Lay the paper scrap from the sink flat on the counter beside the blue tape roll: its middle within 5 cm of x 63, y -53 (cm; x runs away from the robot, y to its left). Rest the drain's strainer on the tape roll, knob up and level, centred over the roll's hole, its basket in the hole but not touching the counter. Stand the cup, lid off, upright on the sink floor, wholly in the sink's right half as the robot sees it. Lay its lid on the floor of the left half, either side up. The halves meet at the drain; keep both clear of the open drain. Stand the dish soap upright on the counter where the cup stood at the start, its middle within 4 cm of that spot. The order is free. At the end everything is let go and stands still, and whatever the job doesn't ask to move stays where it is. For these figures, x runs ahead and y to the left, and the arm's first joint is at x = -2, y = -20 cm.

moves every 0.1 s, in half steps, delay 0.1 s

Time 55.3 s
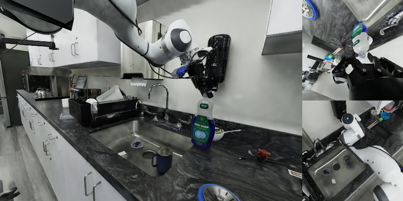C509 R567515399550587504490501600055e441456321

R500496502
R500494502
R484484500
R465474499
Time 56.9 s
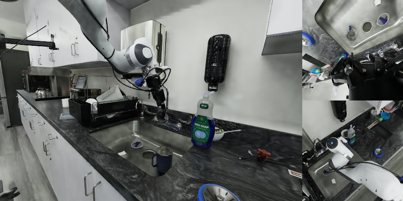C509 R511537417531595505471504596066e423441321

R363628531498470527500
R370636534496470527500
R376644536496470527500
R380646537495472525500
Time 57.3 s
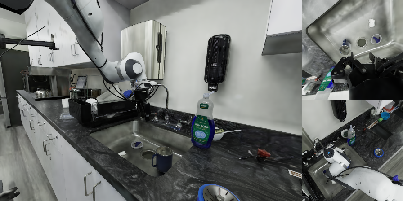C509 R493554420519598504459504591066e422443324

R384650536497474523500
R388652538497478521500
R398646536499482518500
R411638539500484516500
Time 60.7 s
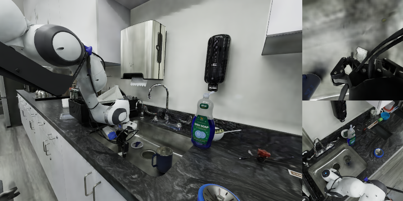C509 R456616431500600499440501580066e424477345

hold
hold
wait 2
R502500500502502498460
R502500500502502498460
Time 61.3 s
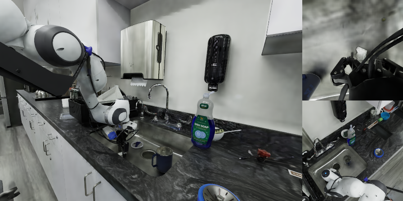C509 R456616431500600499440501580065e424477345

R500500498500502498460
R495498495500502500460
R493502495500502500460
R493502495500502500460
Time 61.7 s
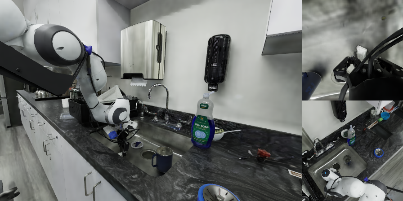C509 R457615432501600499440501580043e424477345

R493502493500502500460
R493502495
R493502493
R493502493
R493502493
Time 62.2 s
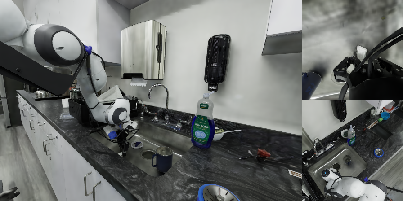C509 R457615432501600500441501581043e424477345

R493488493
R493476493
R493468493
R495462493
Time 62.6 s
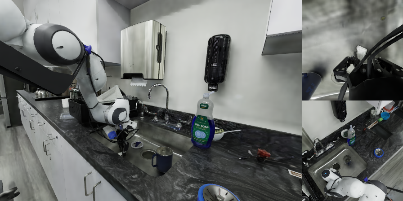C509 R457615432501600500441501581043e424476345

R499464494
R499470494
R499476492
R499480492
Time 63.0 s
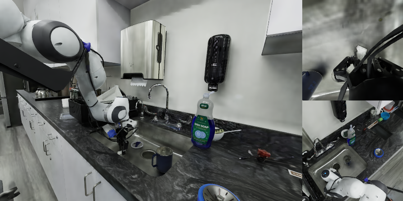C509 R456613432501600500441500581043e423475345

R501480492
R501480494
R501482494
R501486494
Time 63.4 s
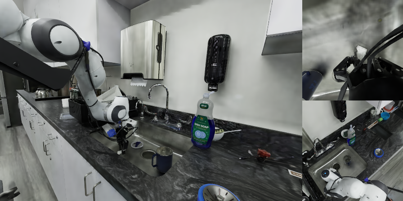C509 R456612432501600500441500581043e423474344

R501492492
R501498494
R501502496
hold
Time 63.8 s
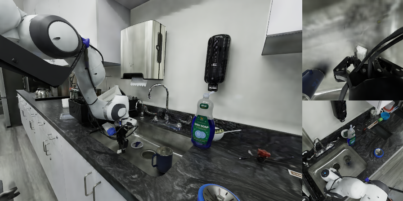C509 R456610431501600500441501581043e423472344

hold
R499502504
R499502504
R499502504
R499502504
R499502504
R499502504
R510486497
R521470489
R548438467
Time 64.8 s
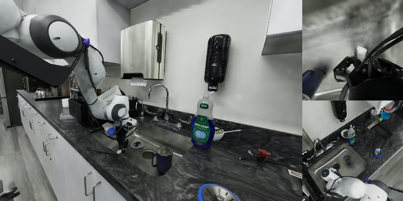C509 R457610430501600499442501581043e424471343

R571410446500496500490
R596386418500492502490
R607374400498490502490
R611376387498488502490
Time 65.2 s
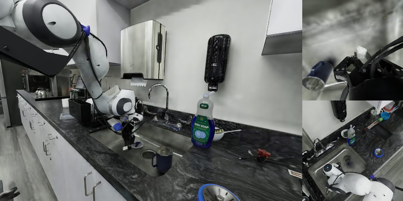C509 R469599425501600500441501581043e427464338

R611382382500488502490
R609394382500488502490
R611404382500486502490
R613416381500486502490
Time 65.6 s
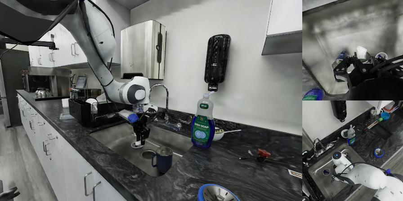C509 R490582408501600499438502578043e432453326

R617424383500486502490
R623436382502486502490
R627446381502486502490
R631460383502486502490
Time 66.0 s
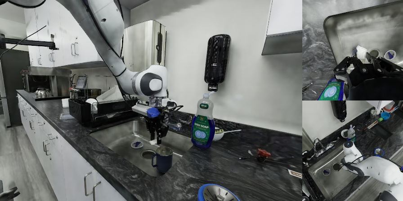C509 R510571390501600499433501575043e437447316

R638472386502486502490
R642488389502486502490
R648504390502488500490
R642524401502490500490
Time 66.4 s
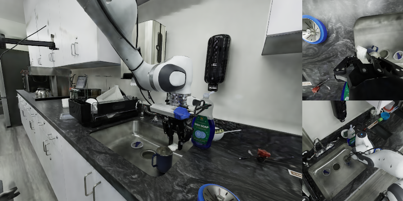C509 R529565370500600499429500571043e443447307

R635540412502492500490
R614548434500492500490
R598550450
R571546474
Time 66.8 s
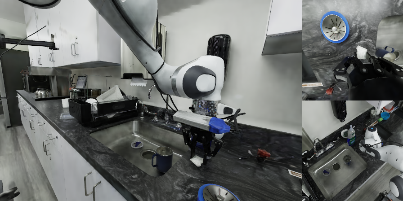C509 R546569354499600499428500569043e451453302

R553540489
R536536501
R525532505
R521524503
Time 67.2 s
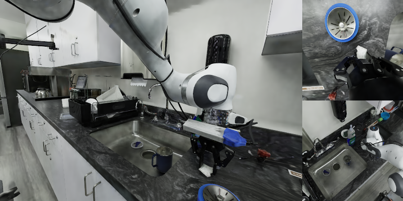C509 R552575351499600499427499568043e455459302

R519516503
R519508503
R519506503
R519506503
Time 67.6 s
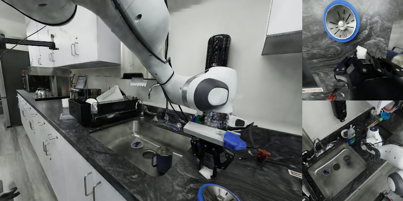C509 R552576351498600499427499568043e456461302

R516506502
R512506500
R506504501
hold
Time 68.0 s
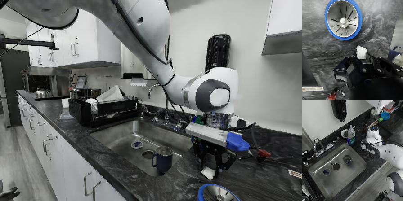C509 R554577351499600499426500567043e456462303

hold
hold
hold
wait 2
R500500500502502500518
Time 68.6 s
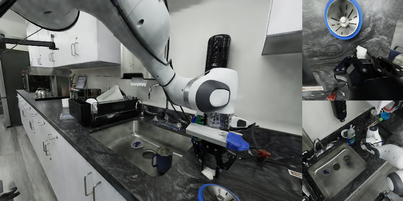C509 R554577351500600499426500567043e456463303

R500500500502500500518
R500500498500500500518
R498500498500500500511
hold
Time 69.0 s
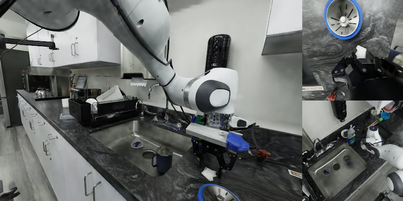C509 R555577351500600500426500567060e456463303

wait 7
R498476498
R500452498
R498412498500500500528
R494378499500500502528
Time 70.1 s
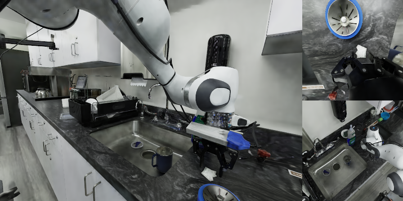C509 R555575352501600500426501568063e456461303

R490366497499500504525
R485366496499500504516
R486396498501500504506
R488426500
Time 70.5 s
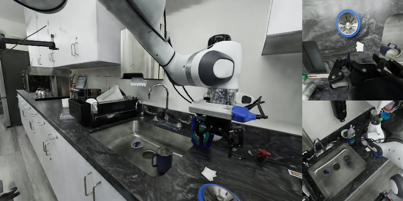C509 R556557351502600500426502568089e452454301

R488462502
R488484502
R490496501
R490498501
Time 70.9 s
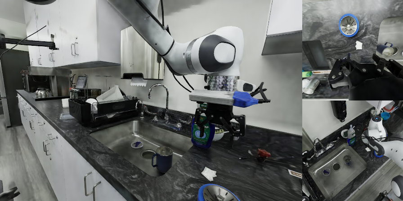C509 R556550351502600500426502568089e450451301

R490498501
R490498501
R492496501
R496496503
R500494502
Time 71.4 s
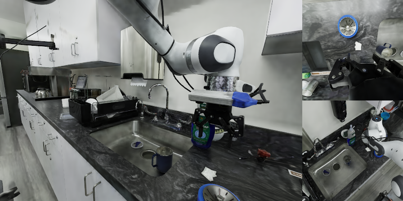C509 R554550351500600500426500568089e450451300

R502494502
R502496502
hold
hold
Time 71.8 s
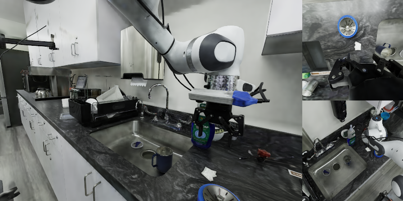C509 R554550351500600500426500568089e450451300

hold
hold
hold
hold
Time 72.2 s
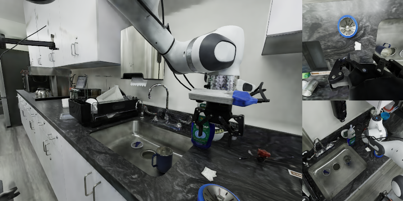C509 R554550351500600500426500568089e450451300

hold
hold
hold
hold
